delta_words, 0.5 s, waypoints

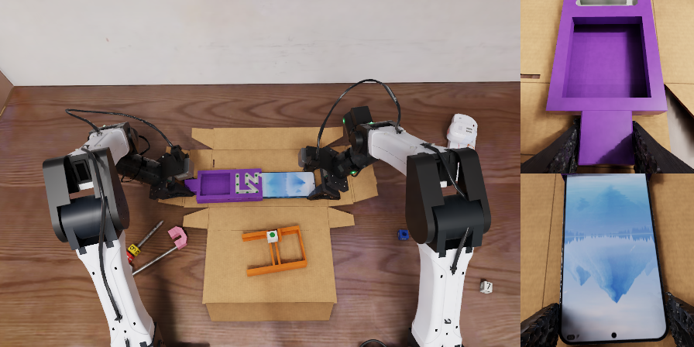R 117 797 427, -64 77 -2, -2 2 100, 75. L -186 800 419, 72 70 2, 3 -1 -100, 34. Camera 818, -1 87 50, 100 1 0

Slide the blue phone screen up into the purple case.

R left 48 up 2 near 1 tipaway 0 close 41 L down 6 near 4 tipnear 1 cw 1 tipleft 1 close 34
